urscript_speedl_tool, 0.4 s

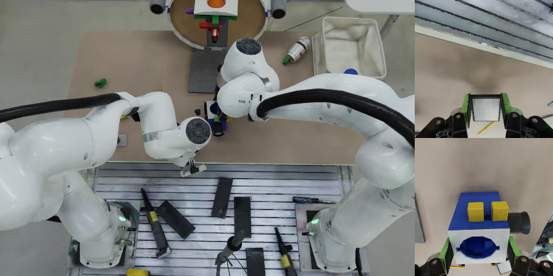R 21 1068 601, -21 98 -2, 9 -1 -100, 72. L -119 1121 496, -25 92 30, -92 -12 -37, 43. Camera 1165, -1 91 42, 100 1 0

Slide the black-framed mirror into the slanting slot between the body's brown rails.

speedl(in_tool([0.000, 0.000, 0.000, 0.00, 0.00, 0.00]), a=5) # right
rq_move(162) # right
speedl(in_tool([0.010, -0.004, -0.011, 0.02, -0.27, 0.66]), a=5) # left
rq_move(247) # left
